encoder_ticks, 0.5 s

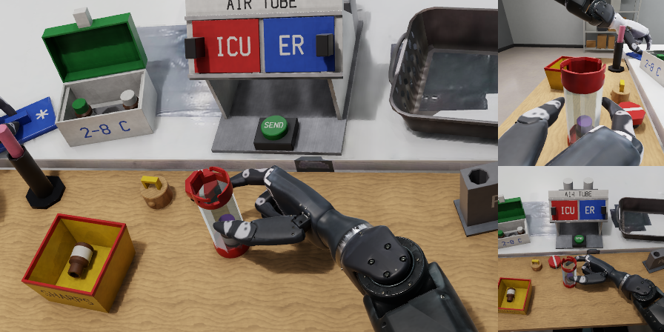R joints -30 -9 28 22 11 4 21, 440 68 53, -21 97 -10, 98 21 -2, 41, tips 8 88 167, 8 148 177, -5 102 119, -25 104 120, -43 106 119. L joints -53 49 -70 46 -27 13 10, 596 430 18, 41 -33 -85, 81 57 17, 10, tips -17 92 164, -17 132 174, -2 100 118, 18 103 120, 36 106 119. Camera 18 -210 693, 58 31 -76, 22 -95 -22
1703,1946,2364,2303,2177,2088,2286,41,8,88,167,8,148,177,-5,102,119,-25,104,120,-43,106,119,1447,2610,1246,2571,1745,2199,2161,10,-17,92,164,-17,132,174,-2,100,118,18,103,120,36,106,119

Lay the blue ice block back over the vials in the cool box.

1703,1946,2364,2303,2177,2088,2286,0,8,88,167,8,148,177,-5,102,119,-25,104,120,-43,106,119,1439,2638,1241,2528,1737,2212,2157,0,-17,92,164,-17,132,174,-2,100,118,18,103,120,36,106,119
